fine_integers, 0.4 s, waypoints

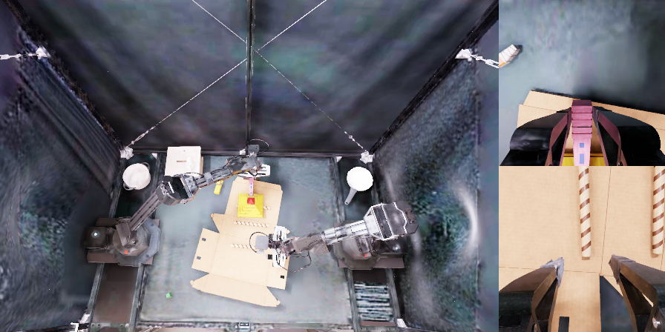R -27 -89 63, 11 45 -89, 99 -9 8, 44. L 293 -18 42, 16 0 -99, -1 -100 0, 21. Camera -224 7 1250, 43 -1 -90, 1 -100 2
-2743,-8865,6340,-20639,-19267,-5760,4429,29280,-1795,4241,31293,-176,2471,2084

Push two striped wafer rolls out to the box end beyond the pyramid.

-5003,-10187,4882,-21513,-18037,-5161,4471,26419,-1461,3501,31463,-413,2106,0
